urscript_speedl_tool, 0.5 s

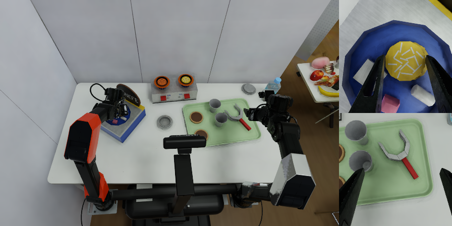R 384 727 474, -1 65 76, 100 0 1, 86. L -247 868 557, -7 83 56, 99 0 13, 48. Camera 955, 1 85 53, 100 -1 0

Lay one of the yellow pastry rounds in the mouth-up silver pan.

speedl(in_tool([0.000, 0.000, 0.000, 0.00, 0.00, 0.00]), a=5) # right
rq_move(23) # right
speedl(in_tool([0.023, 0.002, -0.027, 0.00, 0.00, 0.00]), a=5) # left
rq_move(131) # left
